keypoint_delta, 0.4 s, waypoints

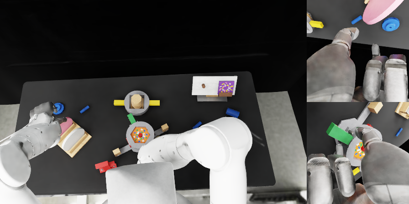R -34 1115 276, -39 92 -8, -81 -38 -44, 39, tips -58 -67 200, -54 -115 198, -30 -76 98, -10 -80 91, 9 -86 81. L -421 1070 420, 10 98 16, -75 -3 66, 40, tips -49 72 195, -47 120 195, -25 80 97, -5 82 92, 13 87 82. Camera 1240, -1 91 41, 100 2 0

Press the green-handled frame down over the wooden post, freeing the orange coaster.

R500500500504502502496498498t500499500i500501500m500500500 L628498556538491528466508482t500500500i500500500
